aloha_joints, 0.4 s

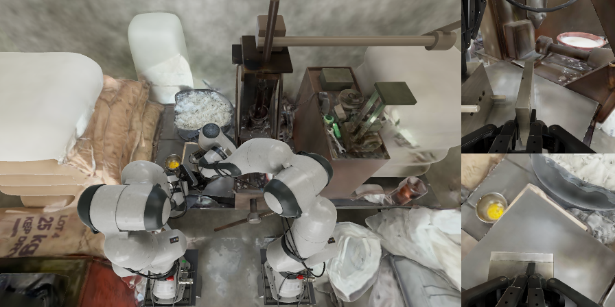R joints 13 10 24 -126 -14 153 16, 503 111 200, 28 16 -95, 52 -85 1, 0. L joints 19 -6 -24 -165 -114 129 156, 397 98 140, 46 -73 -50, -85 -53 0, 16. Camera -171 -8 1266, 54 -1 -84, -1 -100 0
[0.328, -0.112, -0.419, -2.882, -1.997, 2.254, 2.727, 0.18, 0.229, 0.182, 0.427, -2.200, -0.246, 2.676, 0.273, 0.01]

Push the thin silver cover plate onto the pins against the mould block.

[0.378, 0.012, -0.351, -2.761, -1.869, 2.259, 2.720, 0.00, 0.228, 0.228, 0.424, -2.211, -0.248, 2.696, 0.261, 0.00]
